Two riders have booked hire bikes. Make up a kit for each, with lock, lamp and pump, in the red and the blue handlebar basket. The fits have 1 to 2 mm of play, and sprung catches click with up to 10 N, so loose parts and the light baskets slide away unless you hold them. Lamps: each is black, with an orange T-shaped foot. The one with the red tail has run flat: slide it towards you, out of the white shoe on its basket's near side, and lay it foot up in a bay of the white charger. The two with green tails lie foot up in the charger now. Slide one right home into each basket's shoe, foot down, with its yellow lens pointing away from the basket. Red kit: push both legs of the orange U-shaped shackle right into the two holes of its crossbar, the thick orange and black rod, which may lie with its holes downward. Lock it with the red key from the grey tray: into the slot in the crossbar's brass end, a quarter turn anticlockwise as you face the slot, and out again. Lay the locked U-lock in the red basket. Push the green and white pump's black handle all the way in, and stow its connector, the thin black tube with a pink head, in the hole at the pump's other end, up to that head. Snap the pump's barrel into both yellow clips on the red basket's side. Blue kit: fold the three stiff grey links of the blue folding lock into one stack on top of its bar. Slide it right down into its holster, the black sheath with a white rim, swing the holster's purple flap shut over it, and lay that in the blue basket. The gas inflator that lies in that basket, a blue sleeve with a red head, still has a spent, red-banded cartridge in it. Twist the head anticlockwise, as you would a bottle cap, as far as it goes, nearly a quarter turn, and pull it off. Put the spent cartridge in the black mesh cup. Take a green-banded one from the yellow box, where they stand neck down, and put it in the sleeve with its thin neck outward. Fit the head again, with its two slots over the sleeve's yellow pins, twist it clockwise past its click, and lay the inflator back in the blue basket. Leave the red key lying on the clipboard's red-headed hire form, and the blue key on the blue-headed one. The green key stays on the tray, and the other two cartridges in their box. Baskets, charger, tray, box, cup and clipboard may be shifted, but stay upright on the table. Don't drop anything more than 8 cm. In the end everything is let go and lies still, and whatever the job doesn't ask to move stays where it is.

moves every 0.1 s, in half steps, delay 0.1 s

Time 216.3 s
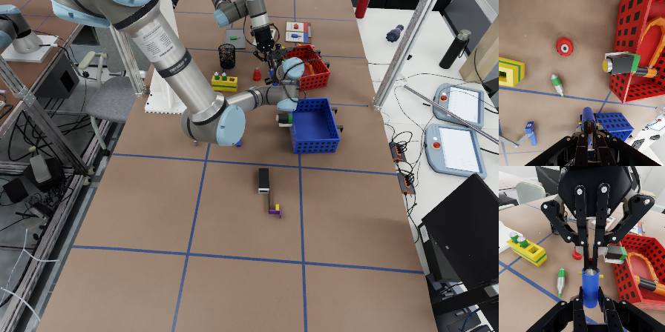C555 R528727538486572568592485536030 L525714541530586459595478523010

L500500500500498500491
hold
hold
hold
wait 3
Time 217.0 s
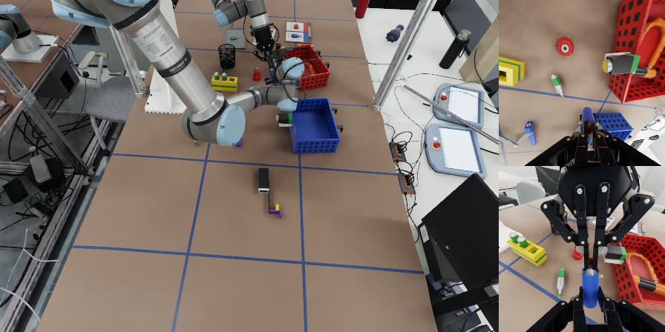C555 R528727538485572568592485536030 L525714541530586459595478524010

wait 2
L495490503
L490478510
L486464517
L483452522
L479438529
L476426537
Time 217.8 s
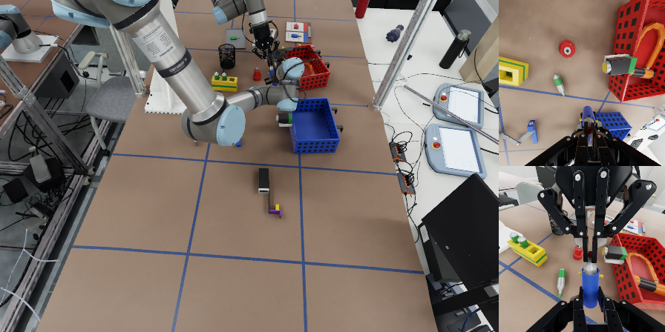C555 R528727538485572568592485536030 L523710543530586459595478524010

L472414542
L470406545
L453414562504504501491
L438424578509506505491
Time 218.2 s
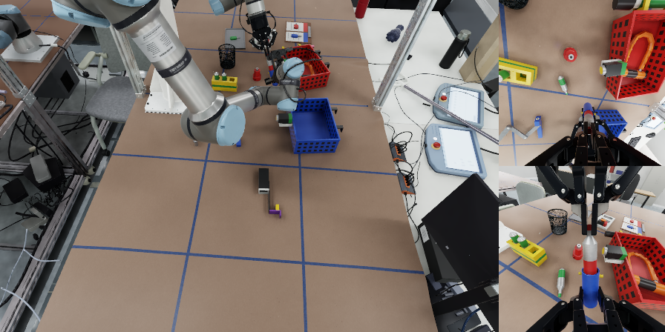C555 R528727538486572568592485536030 L518699549529587460595479523010

L411458603520510511491
L388486625529512515491
L370510642535516520491
L356526649540518524491
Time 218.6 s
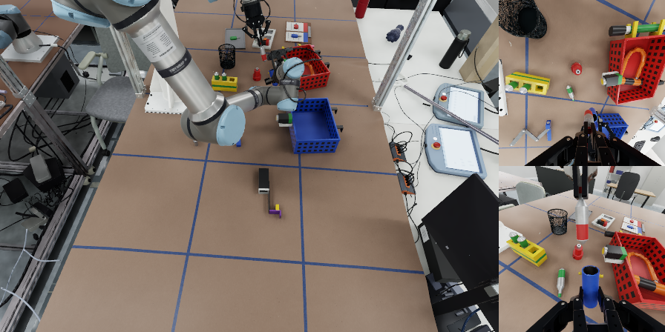C555 R528727538486572568592485536030 L508696561524591466597481518010

L351532655541518525491
L348536655544518525491
L349538658544518525491
L349538658544518525491
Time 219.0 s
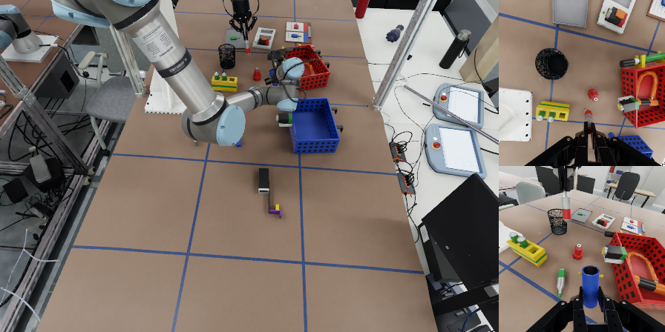C555 R528727538486572568592485536030 L490700579512598482599489508010

L365532641538518523491
L380528625532516521491
L416518586523512513491
L446510555515508510491
